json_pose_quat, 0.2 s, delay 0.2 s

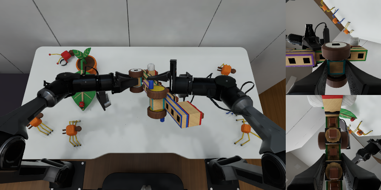R 267 -41 301, 18 96 -22, -71 -2 -70, 31. L 291 21 275, 17 -97 -18, 68 24 -69, 31. Camera -1 -1 854, 38 -1 -93, -2 -100 1
{"right": {"position": [0.267, -0.041, 0.301], "rotation": [0.601, -0.692, 0.358, 0.178], "gripper": 0.031}, "left": {"position": [0.291, 0.021, 0.275], "rotation": [0.299, 0.236, 0.729, -0.568], "gripper": 0.031}}

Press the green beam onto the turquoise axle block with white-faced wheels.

{"right": {"gripper": 0.000}, "left": {"position": [0.292, 0.017, 0.274], "rotation": [0.301, 0.238, 0.729, -0.567], "gripper": 0.000}}
